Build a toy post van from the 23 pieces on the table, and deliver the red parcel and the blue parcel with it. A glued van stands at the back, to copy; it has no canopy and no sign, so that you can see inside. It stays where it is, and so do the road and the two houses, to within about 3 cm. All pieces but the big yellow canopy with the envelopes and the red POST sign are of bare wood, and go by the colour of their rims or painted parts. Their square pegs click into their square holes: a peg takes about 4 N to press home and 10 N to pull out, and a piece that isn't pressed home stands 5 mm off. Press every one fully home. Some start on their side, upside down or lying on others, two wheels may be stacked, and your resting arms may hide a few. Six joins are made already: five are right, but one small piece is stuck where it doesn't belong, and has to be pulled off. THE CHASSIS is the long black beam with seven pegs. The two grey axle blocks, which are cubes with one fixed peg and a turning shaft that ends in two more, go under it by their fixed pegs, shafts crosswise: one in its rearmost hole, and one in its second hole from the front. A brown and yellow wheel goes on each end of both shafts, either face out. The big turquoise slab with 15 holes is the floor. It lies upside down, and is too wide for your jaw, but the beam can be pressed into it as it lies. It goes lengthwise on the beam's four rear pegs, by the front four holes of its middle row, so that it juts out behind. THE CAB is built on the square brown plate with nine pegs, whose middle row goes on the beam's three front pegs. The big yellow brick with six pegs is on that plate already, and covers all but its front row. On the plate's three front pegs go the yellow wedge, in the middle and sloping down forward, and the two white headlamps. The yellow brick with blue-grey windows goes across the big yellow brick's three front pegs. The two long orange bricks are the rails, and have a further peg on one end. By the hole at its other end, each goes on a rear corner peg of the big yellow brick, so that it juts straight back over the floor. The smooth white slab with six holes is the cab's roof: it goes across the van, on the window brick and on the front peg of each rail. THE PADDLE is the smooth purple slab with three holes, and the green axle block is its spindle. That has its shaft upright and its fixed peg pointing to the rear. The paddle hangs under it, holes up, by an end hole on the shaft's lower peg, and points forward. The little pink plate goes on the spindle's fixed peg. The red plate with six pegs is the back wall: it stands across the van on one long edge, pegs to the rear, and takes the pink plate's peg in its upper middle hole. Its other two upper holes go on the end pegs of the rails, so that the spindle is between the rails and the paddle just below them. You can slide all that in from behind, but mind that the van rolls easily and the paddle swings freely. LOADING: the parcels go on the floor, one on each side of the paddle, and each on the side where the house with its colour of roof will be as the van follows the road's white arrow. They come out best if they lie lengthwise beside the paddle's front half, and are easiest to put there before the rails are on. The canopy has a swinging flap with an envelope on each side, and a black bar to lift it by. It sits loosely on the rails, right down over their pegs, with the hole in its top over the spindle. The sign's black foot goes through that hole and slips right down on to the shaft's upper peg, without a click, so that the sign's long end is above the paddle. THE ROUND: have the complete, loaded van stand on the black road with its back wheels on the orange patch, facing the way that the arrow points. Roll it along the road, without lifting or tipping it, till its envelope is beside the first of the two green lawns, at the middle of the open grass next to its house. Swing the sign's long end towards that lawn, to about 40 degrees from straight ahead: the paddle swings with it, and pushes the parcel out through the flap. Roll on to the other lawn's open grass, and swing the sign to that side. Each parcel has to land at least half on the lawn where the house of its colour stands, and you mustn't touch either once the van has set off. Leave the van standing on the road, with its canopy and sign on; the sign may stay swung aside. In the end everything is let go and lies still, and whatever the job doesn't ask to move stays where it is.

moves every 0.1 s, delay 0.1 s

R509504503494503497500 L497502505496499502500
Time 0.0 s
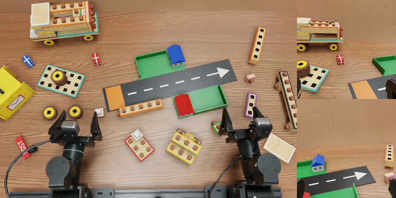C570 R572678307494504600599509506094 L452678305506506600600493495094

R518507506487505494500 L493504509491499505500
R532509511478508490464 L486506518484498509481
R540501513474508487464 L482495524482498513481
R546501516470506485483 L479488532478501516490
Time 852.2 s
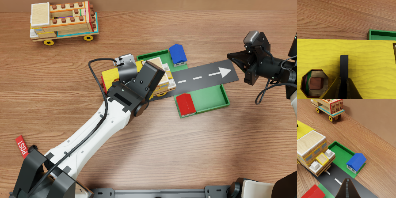C570 R560657339429544555561499580000 L488683335478572565595499533009

L525500511501496498492
L527500512501499497492
L527500511500503498492
L528500511500505498492
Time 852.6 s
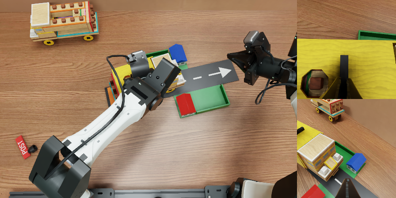C570 R560657339429544555561499579000 L496683337478572566594499533009

L521500508500505498492
L521500507499506498492
L522501507499506499492
L524500508499507499492
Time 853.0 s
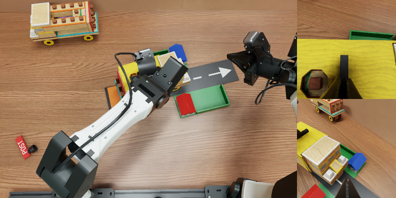C570 R560657339429544555561499579000 L501683339480572567595498531009

L522500507499507499492
L520500506499508499492
L519501505499508499492
L519500505498508499492
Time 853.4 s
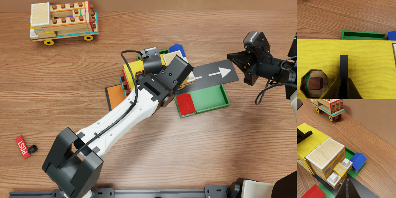C570 R560657339429544555561499579000 L504683340482571568596497528009

L520500504498510499492
L520500503498511499492
L517501502498509500492
L515501502498508500492
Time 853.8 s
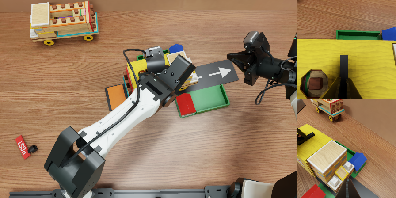C570 R560657339429544555561499579000 L507683341485571568597497524009

L513501502498507499492
L513501502498505499492
L512501502498503499492
L512501502498502499492
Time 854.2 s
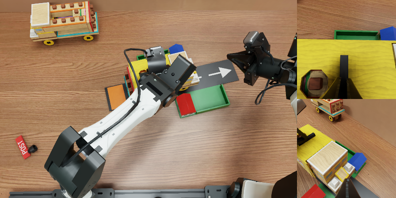C570 R560657339429544555561499579000 L508683341486571569597497523009

L510500502
L508501501
L507501501
L506501501
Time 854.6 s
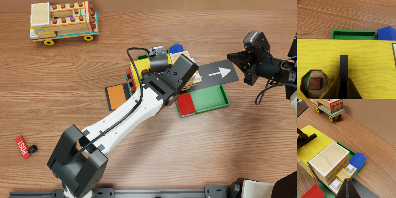C570 R560657339429544555561499579000 L509683341486572568597497523009

L506501501
L506501501
L506501501
L506501501
L506501501
L506501501
L506501501
L506500501
L506501501
L506501501
L505500500
L505501500
L501501499499503500492
L496502497500505500492
L491502495500505500492
L487502493499506500492
L478502492498504501492
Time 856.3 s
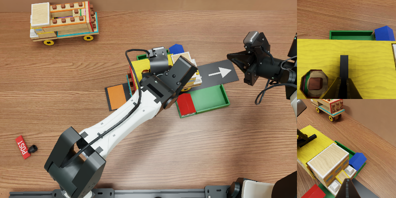C570 R560657339429544555561499579000 L509683341489570570598496519009

L471503491497502501492
L468503491498500501492
L467503490498499501492
L467503491498497501492
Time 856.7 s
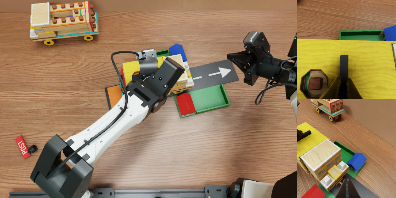C570 R560657339429544555561499579000 L500683339489571570598496519009

L469502491498495501492
L475503493498495500491
L478502493499495500491
L479502494499495500491
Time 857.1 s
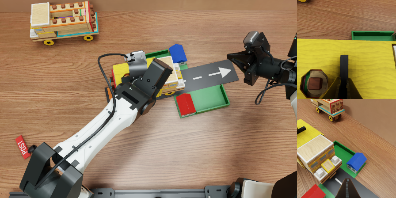C570 R560657339429544555561499579000 L493683337487571569597497522009

L479502494499495500491
L481502494499495500491
L481502494499496500492
L481502494499496500492
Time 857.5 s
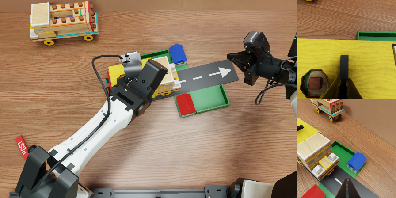C570 R560657339429544555561499579000 L490683337485571569597497524009

L482502495499496500492
L485502495499497500492
L487502495499499500492
L488502495499500500492
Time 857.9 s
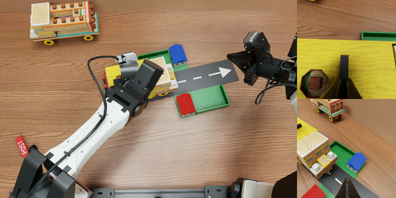C570 R560657339429544555561499579000 L488683336485571569597497525009

L490502496499501500492
L493502496
L494502497
L495502497
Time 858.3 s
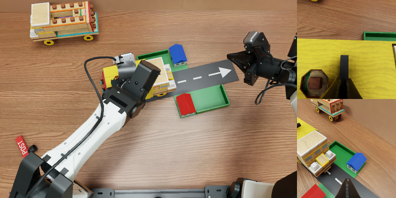C570 R560657339429544555561499579000 L487683336485571569597497524009

L495502497
L495502497
L495502497
L495502497
L495502497
L495502497
L495502497
L495502497
L495502497
L495503497
L497501498
L500500499500500500492
L499500499500500500525
L499500499500500500525
L498500499500500501518
L495500498
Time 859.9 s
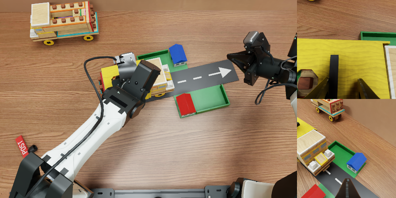C570 R560657339429544555561499579000 L488683336487571569597495523032

L495500498
L495500498
L496499499
L496499499
L496499499
L497500499
L497500499
L497500499
L498500499
L498500499
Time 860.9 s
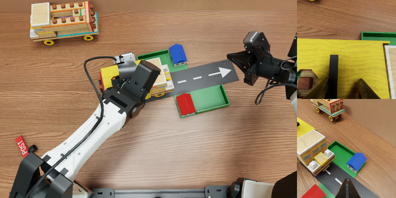C570 R560657339429544555561499579000 L487683336486571569597496524032

hold
hold
hold
hold
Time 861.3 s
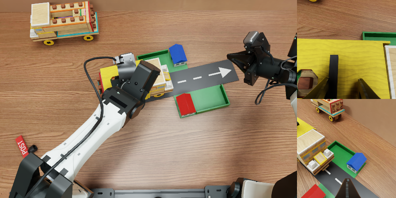C570 R560657339429544555561499579000 L487683336486571569597496524032

L500499500
L499498499
L499497499
L500495500
L499494499
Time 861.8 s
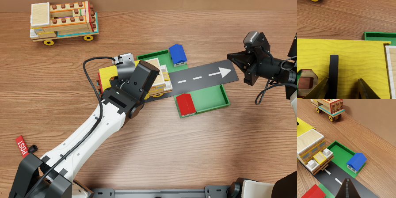C570 R560657339429544555561499579000 L486683336485571569597497525032

L499493500
L500493500
L502493501
L503493501
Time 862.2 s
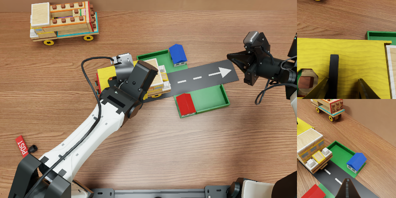C570 R560657339429544555561499579000 L485683335484572568597498525032

L503493501
L503493501
L503493501
L503494501
L503494502
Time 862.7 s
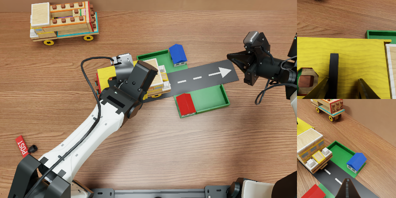C570 R560657339429544555561499579000 L485683335485572568597498524032

L502494502
L502495502
L502495502
L502495502
L501495502
L501495502
L501495502
L501495502
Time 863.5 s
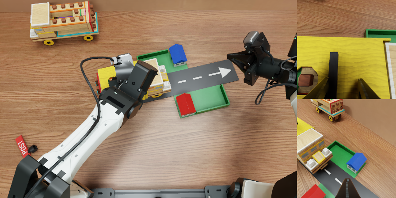C570 R560657339429544555561499579000 L485683335486572567597497524032

L500496502
L499496502
L499496502
L500496502
L500496502
L500497502
L499497502
L499497502
L499497502
L500497502
L500497502
